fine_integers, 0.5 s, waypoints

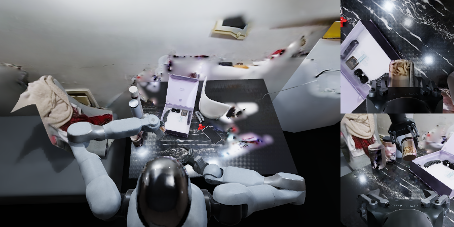R 349 -48 121, 61 61 -51, 71 -71 0, 100. L 522 70 125, 38 -11 -92, -55 77 -32, 57. Camera -84 -23 1309, 52 1 -85, 0 -100 -2
34876,-4839,12065,-22532,-9329,-12885,10048,52239,7023,12485,-9127,26362,-3312,5714

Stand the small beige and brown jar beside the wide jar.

34868,-4841,12057,-22537,-9334,-12880,10086,40706,14919,11309,-3353,23007,-2018,1587
